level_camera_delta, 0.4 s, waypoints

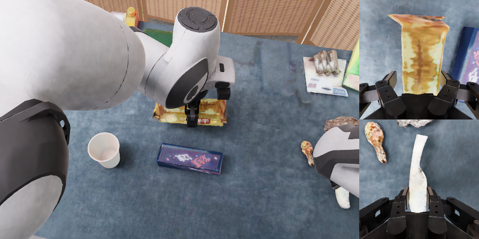R 396 773 219, -1 100 1, 98 1 -20, 28. L 28 745 408, -1 100 1, 1 1 -100, 71. Camera 823, 0 89 45, 100 0 0

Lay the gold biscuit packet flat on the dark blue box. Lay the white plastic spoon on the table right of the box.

R425502490500500500472 L500503444499511500500
